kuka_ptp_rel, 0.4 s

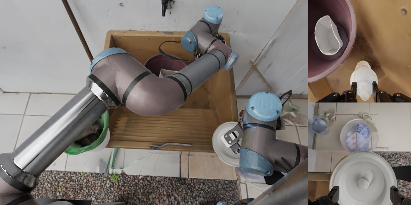R joints 77 -71 153 -174 -100 -102, 316 -286 405, 0 -17 -98, -100 0 0, 87. L joints 49 -3 27 -113 -90 80, 757 -167 250, -1 0 -100, 87 -50 -1, 30. Camera 107 17 1201, 39 4 -92, 5 -100 -2

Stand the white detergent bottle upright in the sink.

R: GRIP(87.6)
L: PTP_REL {A1 0.01, A2 1.64, A3 -1.31, A4 -0.31, A5 0.00, A6 0.02}
L: GRIP(0.1)
